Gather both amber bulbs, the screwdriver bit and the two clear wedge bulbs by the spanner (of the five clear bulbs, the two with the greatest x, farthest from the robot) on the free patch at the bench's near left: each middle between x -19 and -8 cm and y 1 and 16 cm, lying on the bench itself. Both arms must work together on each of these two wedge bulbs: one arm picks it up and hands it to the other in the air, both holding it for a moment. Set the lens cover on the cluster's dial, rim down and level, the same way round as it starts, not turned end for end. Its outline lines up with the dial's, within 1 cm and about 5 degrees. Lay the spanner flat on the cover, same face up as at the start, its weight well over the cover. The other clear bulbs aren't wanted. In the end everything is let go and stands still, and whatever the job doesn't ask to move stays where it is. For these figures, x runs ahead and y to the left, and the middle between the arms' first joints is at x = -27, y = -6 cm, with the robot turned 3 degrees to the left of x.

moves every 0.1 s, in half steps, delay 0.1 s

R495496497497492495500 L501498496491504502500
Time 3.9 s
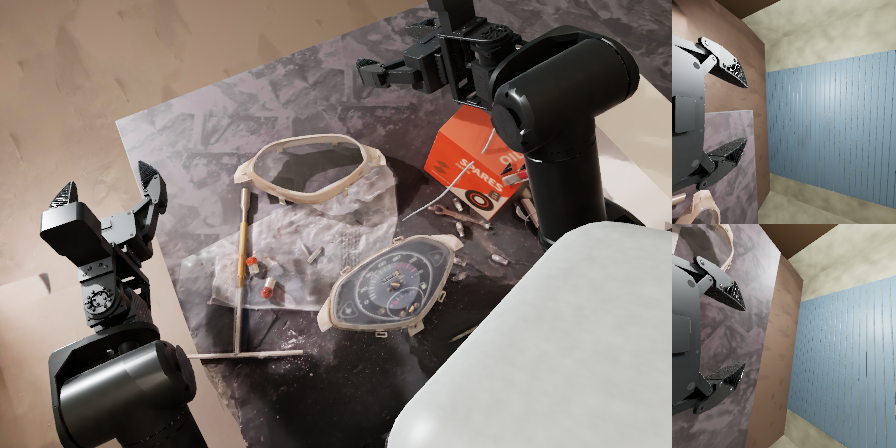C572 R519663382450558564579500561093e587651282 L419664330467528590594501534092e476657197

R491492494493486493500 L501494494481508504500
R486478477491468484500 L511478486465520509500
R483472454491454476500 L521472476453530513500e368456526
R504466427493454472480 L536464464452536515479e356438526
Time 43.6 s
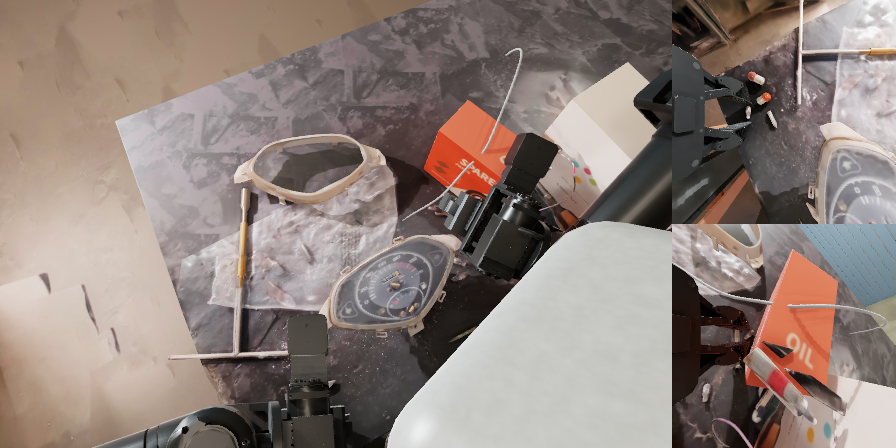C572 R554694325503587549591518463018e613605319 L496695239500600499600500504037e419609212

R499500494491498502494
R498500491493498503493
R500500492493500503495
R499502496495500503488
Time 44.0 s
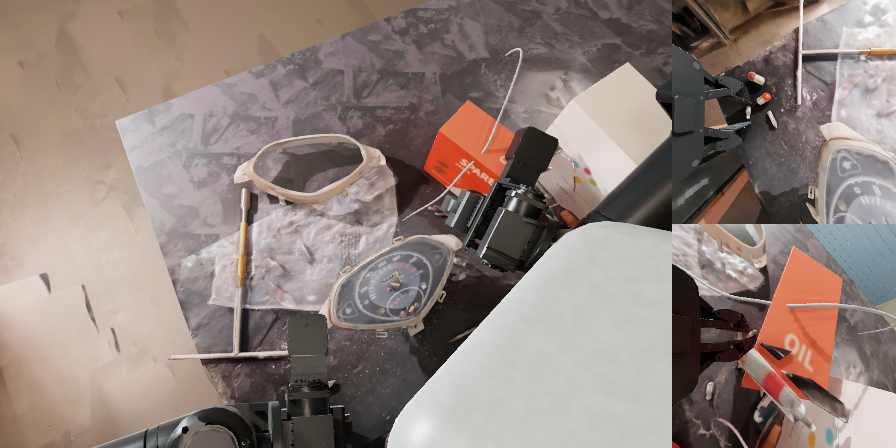C572 R553694324500589545591518463012e617604318 L496695239500600499600500504037e419609212

R500500498498500502488
R500502498500500500489
hold
hold
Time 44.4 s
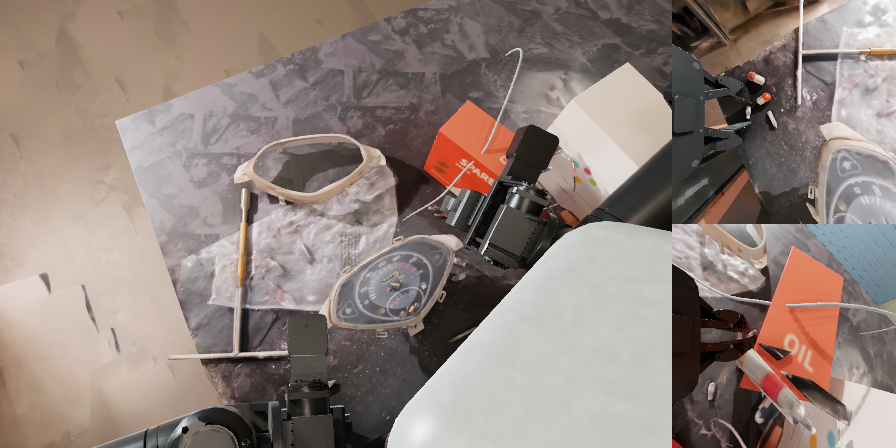C572 R553694324499590544591519463011e618603317 L496695239500600499600500504037e419609212

hold
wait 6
R502496498
R503492496
R498480489497496504490
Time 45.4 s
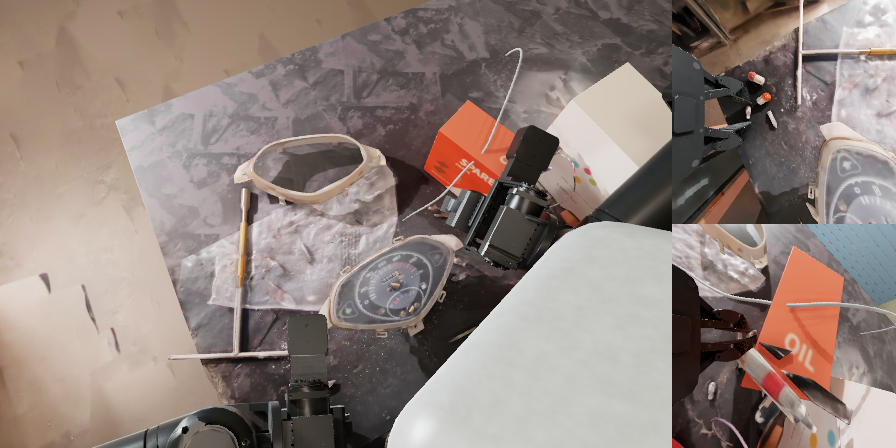C572 R554694323500590544591518463011e619603317 L496695239500600499600500504037e419609212

R493470486496490507490
R491470486496488509490
R492474488496490509490
R495482497499496506490e513480498
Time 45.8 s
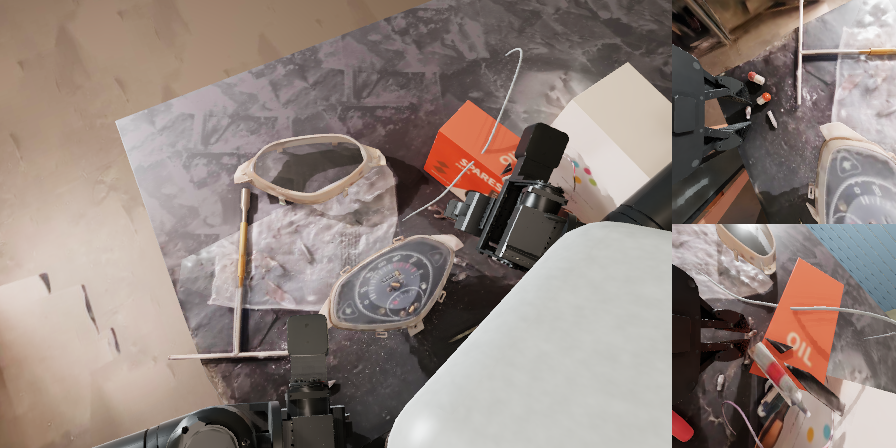C572 R553690320494591540593520468011e624600316 L496695239500600499600500504037e419609212

R495488503e497488505
R493492503
R493494503
R493494503
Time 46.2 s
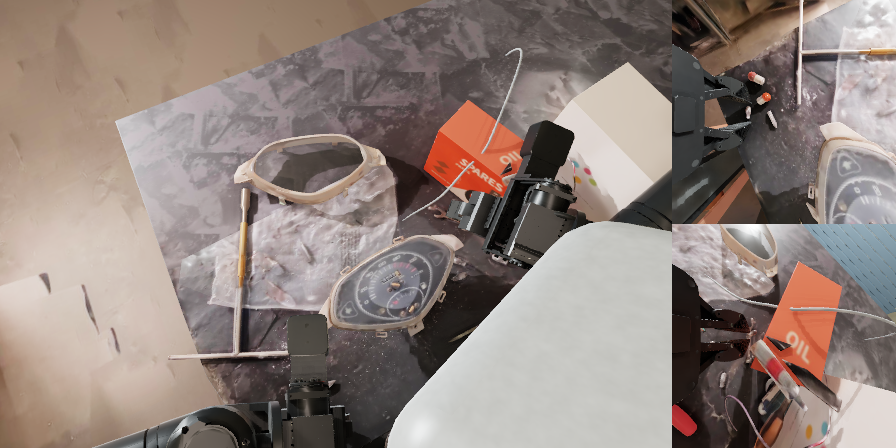C572 R553689319493592539593521469011e626597315 L496695239500600499600500504037e419608211

R493494503
R493496503
R493496503
R493496503
R495496503
R495494505
R498486500500498500490 L499488506501498496500
R501478496498496498490 L499476514504494491500
R503458486495488493490 L494460529505490485500
R502440480494482491490 L492450537504488480500
R480426476495476495490 L487436567509480475500
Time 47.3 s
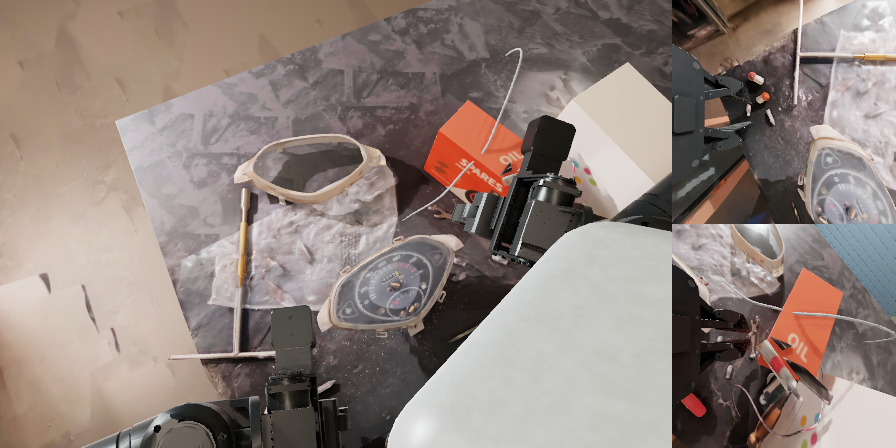C572 R555685316496593535596514474011e628594315 L497689242510600500599490509037e417604207

R459422471496470497490 L485426585511476467500
R434432474501468504490 L481424606511474464491
R418444479504468509490e453460529 L481428615510472461491
R410460482506468511490e440466533 L484438621508474459488
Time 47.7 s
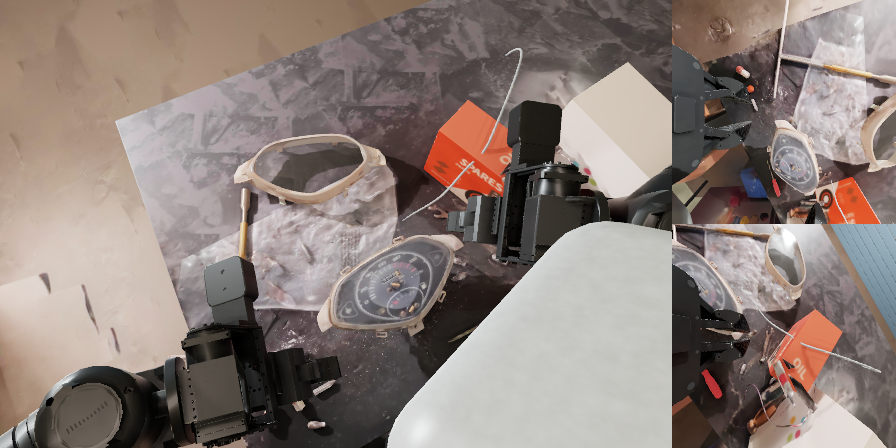C572 R547673309491595531599511494011e627587316 L497674259535593509590464523033e414595200

R404468489509468514490 L485446624506476458492
R404478493511470516490 L491456627504476458494
R403482497513470517490 L497462626505478456500
R406488499513472517490 L502478611502480460500
